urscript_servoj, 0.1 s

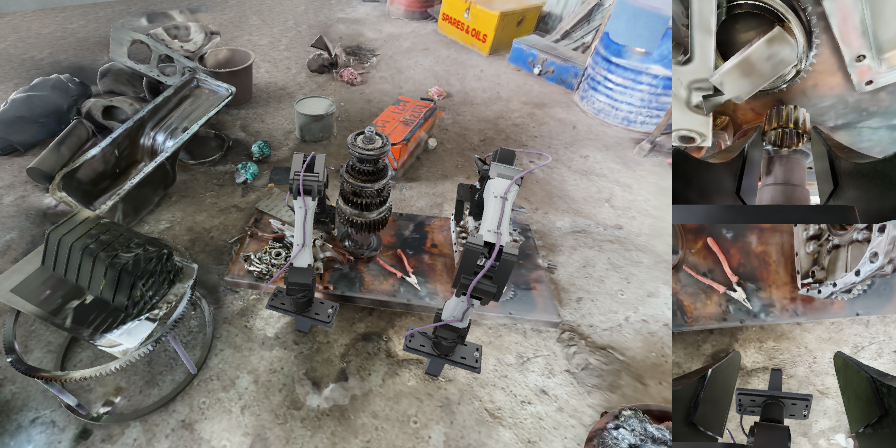R joints -4 76 83 -69 -5 -8, 277 -219 340, 47 5 -88, 9 -100 -1, 87. L joints 13 132 85 -45 3 -79, 392 257 46, -2 -7 -100, 100 4 -2, 44. Camera -552 -68 1095, 67 21 -72, 31 -95 1
servoj([-0.0655, 1.3322, 1.4478, -1.1990, -0.0859, -0.1395]) # right
rq_move(0) # right
servoj([0.2308, 2.3010, 1.4848, -0.7869, 0.0594, -1.3750]) # left
rq_move(126) # left

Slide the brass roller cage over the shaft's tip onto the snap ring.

servoj([-0.0064, 1.2821, 1.3061, -0.9858, -0.0755, -0.0971]) # right
rq_move(34) # right
servoj([0.2750, 2.2981, 1.6339, -0.9439, 0.0757, -1.2787]) # left
rq_move(168) # left
